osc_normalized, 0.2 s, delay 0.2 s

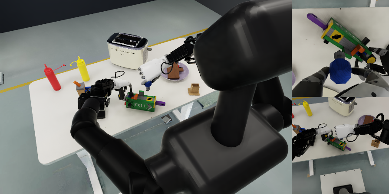R 455 -38 178, 20 10 -98, 3 99 11, 35, tips -21 114 186, -22 169 203, -34 117 152, -55 123 145, -76 129 139. L 506 49 75, -33 -32 -89, 69 -72 0, 46, tips 20 124 171, 22 203 183, 30 145 130, 52 150 125, 74 154 119. Camera -105 274 811, 58 -31 -75, -47 -88 0

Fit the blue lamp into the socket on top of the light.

[-0.009, 0.005, -0.096, -0.021, -0.019, 0.028, 1.00, 0.000, 0.000, 0.000, 0.000, 0.000, 0.000, 0.000, 0.000, 0.000, 0.000, 0.000, 0.000, 0.000, 0.000, 0.000, 0.000, 0.000, 0.000, 0.000, 0.000, 0.000, 1.00, 0.000, 0.000, 0.000, 0.000, 0.000, 0.000, 0.000, 0.000, 0.000, 0.000, 0.000, 0.000, 0.000, 0.000, 0.000]
